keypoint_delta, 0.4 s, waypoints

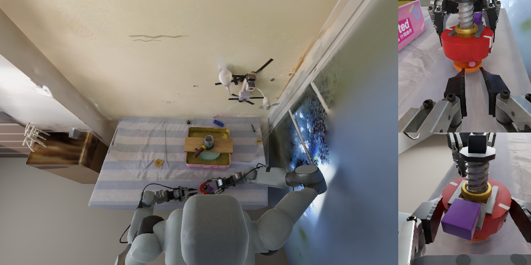R 22 1250 205, -93 32 -20, -21 0 98, 68. L -37 1264 190, 93 31 19, 20 0 -98, 15. Camera 1293, -1 90 43, 100 1 0

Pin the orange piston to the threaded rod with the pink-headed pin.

R500501499496499515502499485 L489496497499500503501500495
